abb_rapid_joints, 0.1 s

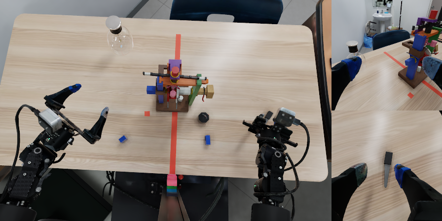R joints -11 15 10 82 17 -11 -24, 287 -320 64, 67 -33 -66, -38 -92 7, 41. L joints 25 -50 -2 86 -28 -34 -37, 283 216 234, 81 -59 3, -59 -81 -1, 92. Camera 143 19 762, 22 1 -98, 6 -100 0
T_ROB_R: MoveAbsJ [-11.1,14.9,10.1,81.6,17.3,-11.3,-23.6], vmax, fine, tool0;
T_ROB_R: g_MoveTo 41.2;
T_ROB_L: MoveAbsJ [25.2,-50.0,-1.5,86.2,-28.4,-33.9,-37.0], vmax, fine, tool0;
T_ROB_L: g_MoveTo 91.9;

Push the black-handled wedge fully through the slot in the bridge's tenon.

T_ROB_R: MoveAbsJ [-6.8,13.4,13.3,77.4,20.4,-14.0,-27.1], vmax, fine, tool0;
T_ROB_R: g_MoveTo 41.7;
T_ROB_L: MoveAbsJ [25.3,-52.8,1.0,86.1,-29.0,-32.8,-38.4], vmax, fine, tool0;
T_ROB_L: g_MoveTo 92.2;
